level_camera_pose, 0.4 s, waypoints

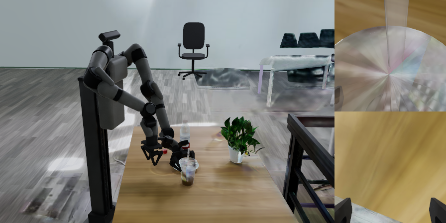R -74 757 1383, -1 100 -1, 50 0 -86, 65. L 103 832 1446, 42 43 -80, -89 1 -46, 83. Camera 922, 0 34 94, 100 0 0
R481689596499600499550500414065 L526708612542543420411501454083

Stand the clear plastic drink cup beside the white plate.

R481689596499600499550500414067 L525709612541544420411500455090
